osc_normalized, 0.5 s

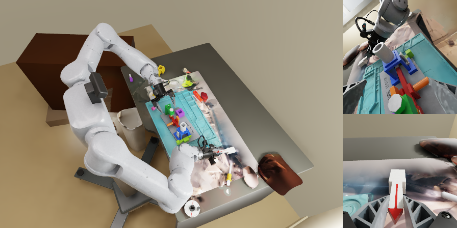R 539 -245 31, 90 -18 -41, -20 -98 0, 16. L 379 82 126, 7 -89 -46, -82 21 -53, 82. Camera 68 -577 1118, 26 51 -82, 89 -45 0

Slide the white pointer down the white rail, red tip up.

[0.004, 0.002, 0.072, -0.009, 0.000, 0.003, 1.00, 0.000, 0.000, 0.000, 0.000, 0.000, 0.000, -0.99]
